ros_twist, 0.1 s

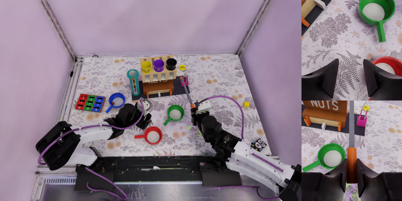R 234 -182 167, 95 22 -24, 25 -96 11, 18. L 236 54 80, 55 -66 -52, -75 -66 3, 48. Camera -180 15 967, 50 2 -86, 0 -100 -2

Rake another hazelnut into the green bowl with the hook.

right_twist: {linear: {x: 0.000, y: 0.000, z: 0.000}, angular: {x: 0.00, y: 0.00, z: 0.00}}
right_gripper: {position: 0.000}
left_twist: {linear: {x: -0.015, y: -0.138, z: -0.018}, angular: {x: 0.01, y: -0.01, z: -0.08}}
left_gripper: {position: 0.049}
